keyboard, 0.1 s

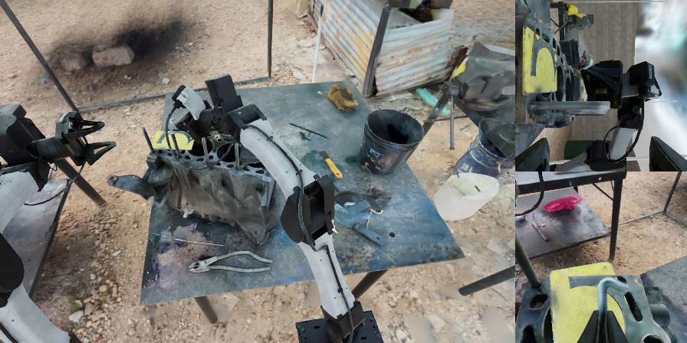R -213 494 574, -86 41 30, 30 -7 95, 5. L -393 476 513, 92 0 40, 0 -100 1, 65. Camera 799, 0 77 64, 100 0 0

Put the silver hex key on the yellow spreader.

R> d1 f6 s2 k1 q1 l1 x5
